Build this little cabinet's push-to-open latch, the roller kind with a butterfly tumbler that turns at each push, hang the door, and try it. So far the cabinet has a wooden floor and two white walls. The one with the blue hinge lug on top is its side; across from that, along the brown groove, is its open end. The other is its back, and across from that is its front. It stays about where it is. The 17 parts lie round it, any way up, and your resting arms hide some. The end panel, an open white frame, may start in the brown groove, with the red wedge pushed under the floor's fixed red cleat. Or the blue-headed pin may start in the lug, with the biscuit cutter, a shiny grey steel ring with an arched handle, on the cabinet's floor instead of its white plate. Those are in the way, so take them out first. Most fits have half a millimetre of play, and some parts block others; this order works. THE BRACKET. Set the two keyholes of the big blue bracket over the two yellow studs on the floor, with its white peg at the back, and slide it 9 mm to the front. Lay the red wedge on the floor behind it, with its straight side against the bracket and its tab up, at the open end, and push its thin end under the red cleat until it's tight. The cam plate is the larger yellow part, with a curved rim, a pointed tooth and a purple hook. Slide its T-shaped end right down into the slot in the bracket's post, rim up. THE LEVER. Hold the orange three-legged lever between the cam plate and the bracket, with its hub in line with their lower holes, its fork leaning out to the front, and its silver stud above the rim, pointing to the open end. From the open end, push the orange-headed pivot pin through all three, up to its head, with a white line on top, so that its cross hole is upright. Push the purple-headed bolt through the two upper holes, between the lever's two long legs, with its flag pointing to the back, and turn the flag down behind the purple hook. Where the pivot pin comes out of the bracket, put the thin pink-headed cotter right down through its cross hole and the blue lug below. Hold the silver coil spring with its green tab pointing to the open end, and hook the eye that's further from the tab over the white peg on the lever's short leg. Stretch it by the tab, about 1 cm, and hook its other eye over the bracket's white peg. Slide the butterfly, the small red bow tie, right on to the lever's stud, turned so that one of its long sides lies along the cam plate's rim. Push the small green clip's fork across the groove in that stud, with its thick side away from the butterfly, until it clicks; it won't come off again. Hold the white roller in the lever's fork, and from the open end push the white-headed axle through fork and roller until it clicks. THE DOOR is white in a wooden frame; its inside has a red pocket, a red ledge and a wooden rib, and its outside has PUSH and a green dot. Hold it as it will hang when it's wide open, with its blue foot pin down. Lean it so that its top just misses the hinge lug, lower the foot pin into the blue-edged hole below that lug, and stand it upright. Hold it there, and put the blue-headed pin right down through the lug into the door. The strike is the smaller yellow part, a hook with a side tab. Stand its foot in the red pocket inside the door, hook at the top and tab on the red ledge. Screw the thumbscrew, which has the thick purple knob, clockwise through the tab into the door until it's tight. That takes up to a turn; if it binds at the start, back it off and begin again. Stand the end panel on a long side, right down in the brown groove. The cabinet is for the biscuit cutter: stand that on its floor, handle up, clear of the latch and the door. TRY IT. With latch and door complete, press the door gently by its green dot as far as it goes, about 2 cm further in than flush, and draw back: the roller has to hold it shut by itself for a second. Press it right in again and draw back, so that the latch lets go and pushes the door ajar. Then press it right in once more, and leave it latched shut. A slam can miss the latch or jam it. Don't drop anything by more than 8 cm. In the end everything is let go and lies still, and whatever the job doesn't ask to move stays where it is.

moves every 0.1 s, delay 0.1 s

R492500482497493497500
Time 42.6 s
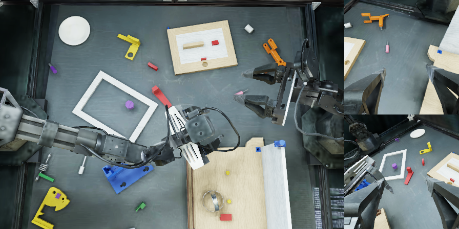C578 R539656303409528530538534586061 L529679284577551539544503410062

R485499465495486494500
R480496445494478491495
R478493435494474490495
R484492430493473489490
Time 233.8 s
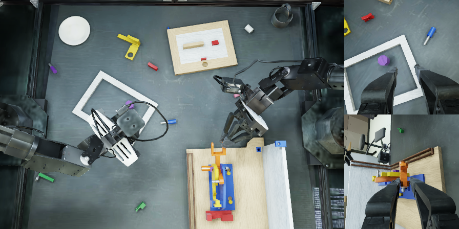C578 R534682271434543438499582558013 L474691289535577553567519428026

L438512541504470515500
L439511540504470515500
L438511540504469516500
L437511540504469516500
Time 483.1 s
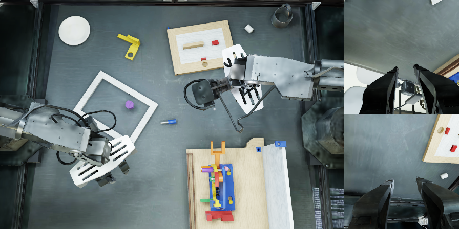C578 R546676313508598519472484595032 L467686251514597478586499550023

R524531563495537504500 L450520498533532505500
R524531562494537504500 L451520499533532505500
R523530562494536504500 L452519500534533505500
R521528564495536505500 L453519501535533505500
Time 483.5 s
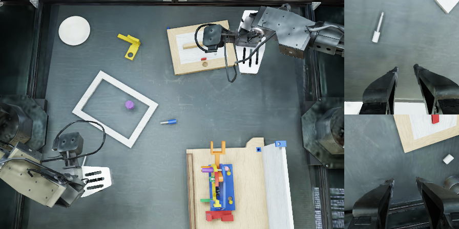C578 R554684335508599511516488598032 L449692248506599513599492513023

R521527564495536506500 L460517501531528504500
R522527564495537506500 L467515502526524503500
R519524556496532505500 L481510505517515502500
R516522548496527504500 L492506507509507501500
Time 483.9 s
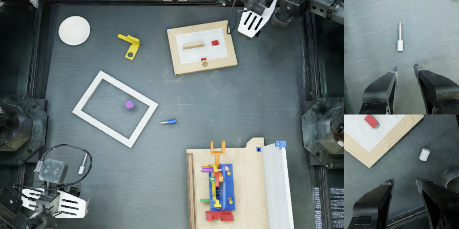C578 R560691356503600503556495583032 L436697245511591541598497479023

R509515528498516503500 L499504508505502501500
R505510512499508501500 L500504508504501501500
R501507503499503500500 L500504507503501501500
R500507501 L501504507
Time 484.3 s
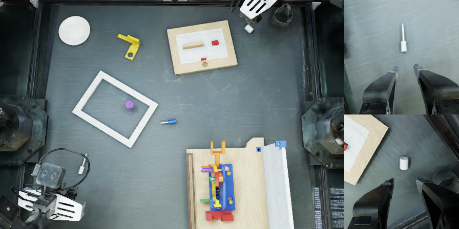C578 R563695366501600502570498572032 L435697246512589544597499476023

R501506501 L500504506503501500500
R501506500 L500504506
R502507500 L500504507503502501500
R501507500 L500504507503502501500
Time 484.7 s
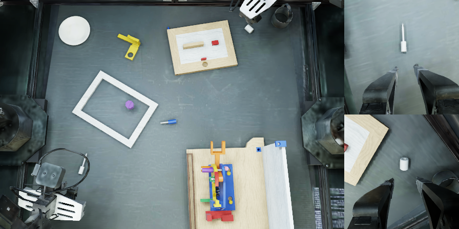C578 R563695366500600502570498571032 L435697246512589544597498477023

R501506500 L500504506503502501500
R501506501 L500504506502502501500
R501507500 L500503506
R501506500 L500504506503502501500
R501506500 L499504507503501501500
R501506500 L500503506503502501500
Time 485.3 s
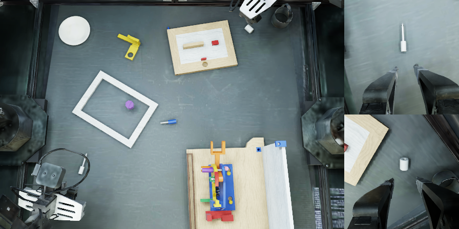C578 R563695366500600502570499571032 L435697246512589544597498477023

R501505501 L500503507503501501500
R501503501 L500504507503501501500
R501501501 L500503506502502501500
L500503506502502501500
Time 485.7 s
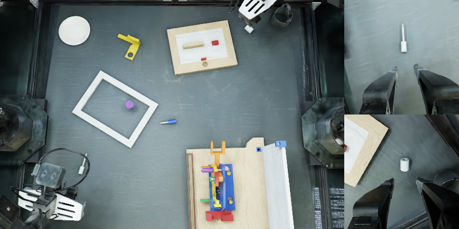C578 R563696366501600501571499571032 L435697246512589544597498477023

L500504506503502501500
L500504507503501501500
L500503506503501501500
L500504507503501501500
L500503506
L500504506503502501500
L500504506
R502510500 L502512512503501500500
R503517501 L504519516504500501500
R505518499 L504519517504500501500
R506518496 L503517517504500501500
R505517496 L503516515503500500500
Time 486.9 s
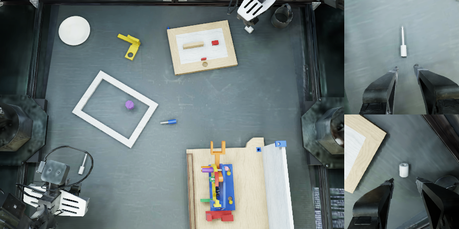C578 R563700367500600502571499570032 L436701248512588545597499477023

R505516496 L502516515503500501500
R505513497 L502513513503501501500
R505513496 L500508511503501501500
R505512496 L499505509503501501500
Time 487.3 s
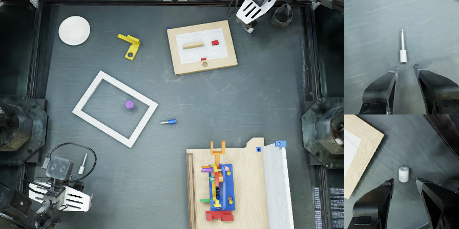C578 R563704367500600502571499570032 L436705250512588545597499477023

R504513496 L499504509503500501500
R505513496 L499504508503501501500
R505510496 L499504509503501501500
R505507496 L499504508503501501500
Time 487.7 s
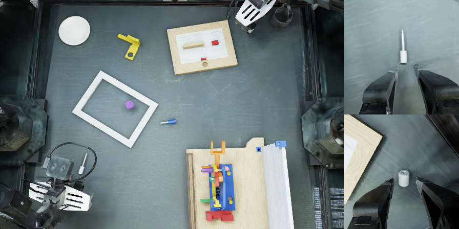C578 R563707367500600502571499570032 L436705251512588546597499477023

R505505496 L499504508503501501500
R504504495 L500504508503501501500
R504504495 L500504507
R505504496 L499504508503501501500
R504504495 L500503507
R505504496 L500503507
R504503496 L500503507
R505504495 L500503507
R504504495 L500503507
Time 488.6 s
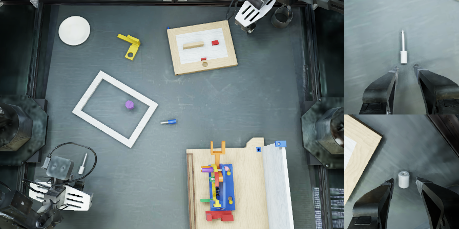C578 R563707367500600502571499570032 L436705251512588546597499477023

R504503496 L499503507
R504503496 L499502505
R505503496 L499501503
R504503496 L499501502
